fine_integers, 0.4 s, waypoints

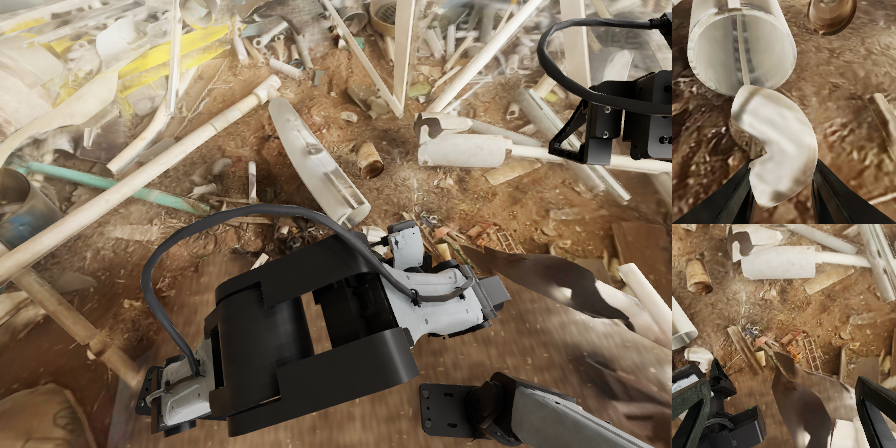R 278 -273 317, 49 1 -87, 0 -100 -2, 98. L 259 -75 28, 76 36 -55, 41 -91 -4, 39. Camera 54 2 544, 45 4 -89, 5 -100 -1
27761,-27312,31730,-30242,61,-7948,9819,25949,-7472,2764,-25294,-5124,-13510,3898

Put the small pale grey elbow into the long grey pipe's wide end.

27756,-27309,31736,-30241,59,-7948,9820,26364,-7038,3377,-24792,-4852,-13866,2802
